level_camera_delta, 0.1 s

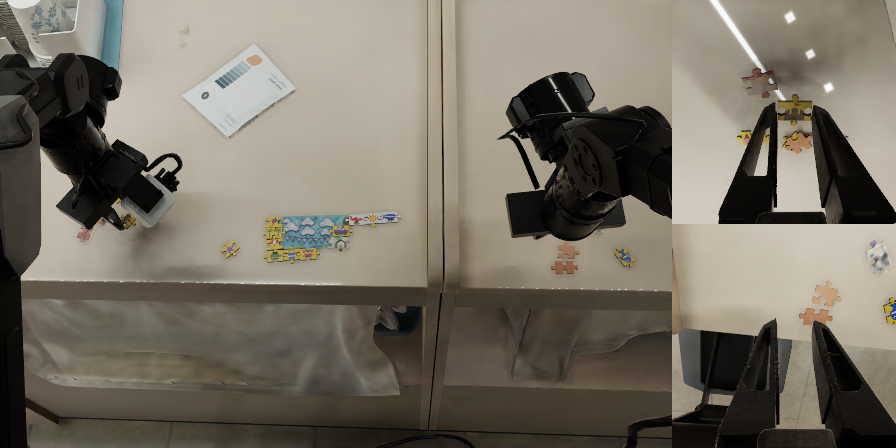R 167 791 375, -1 98 20, 100 0 7, 18. L -325 827 433, 3 100 -5, -56 -2 -83, 19. Camera 862, -8 89 44, 100 8 0

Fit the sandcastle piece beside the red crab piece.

R500500500500500500499 L542499501502459504495
